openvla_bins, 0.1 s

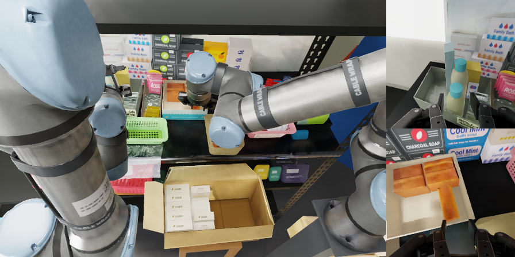R 20 -80 889, 1 23 97, 98 18 -5, 40. L -275 -124 786, -32 -34 89, 94 -23 25, 47. Camera 725, 6 -62 -78

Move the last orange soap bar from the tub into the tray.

131 134 124 125 138 140 118 128 128 128 128 128 128 135
